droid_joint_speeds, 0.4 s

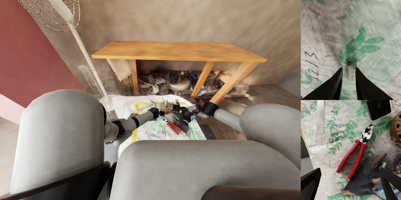R joints -1 68 -25 -138 1 45 -49, 399 -153 165, 11 40 -91, 97 -26 0, 89. L joints -18 11 -54 -76 -44 52 -50, 492 41 17, 17 2 -98, -98 -13 -17, 19. Torso joints 334. Base. Camera 63 60 717, 69 -1 -72, 0 -100 1

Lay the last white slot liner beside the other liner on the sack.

[0.00, 0.00, 0.00, 0.00, 0.00, 0.00, 0.00, 0.01, -0.11, 0.27, -0.20, -0.56, 0.07, 0.30, -0.16, 0.78, 0.000, 0.000, 0.000, 0.000]
